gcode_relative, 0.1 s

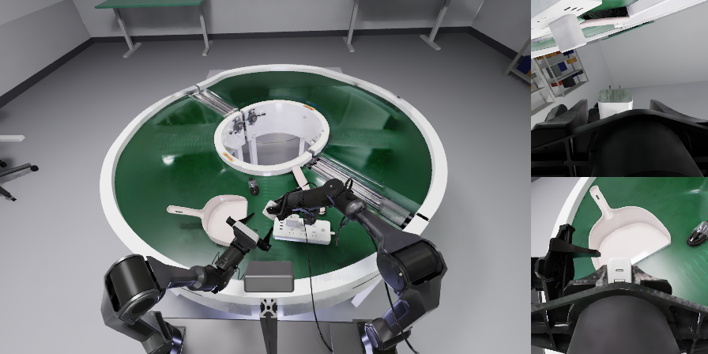R 338 -17 189, 23 80 -56, 86 -44 -26, 28. L 297 24 158, 84 -53 5, 50 81 31, 70. Camera -126 -11 837, 68 2 -73, -1 -100 -3

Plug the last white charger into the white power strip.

T1 G91 G1 X4.1 Y-17.2 Z-5.3 A-3.0 B-1.7 C2.0 S0.0
T2 G91 G1 X-4.6 Y14.6 Z2.2 A0.0 B0.0 C0.0 S70.7
